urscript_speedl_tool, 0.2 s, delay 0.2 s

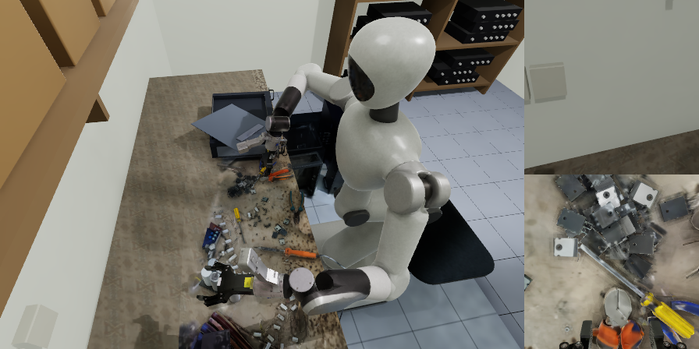R 12 916 834, -20 98 -5, -24 0 97, 50. L -146 724 257, -96 24 12, 13 0 99, 69. Camera 990, 0 75 66, 100 0 0

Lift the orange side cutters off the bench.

speedl(in_tool([-0.010, 0.007, 0.013, -0.02, -0.04, 0.00]), a=5) # right
rq_move(74) # right
speedl(in_tool([0.000, 0.000, 0.000, 0.00, 0.00, 0.00]), a=5) # left
rq_move(0) # left
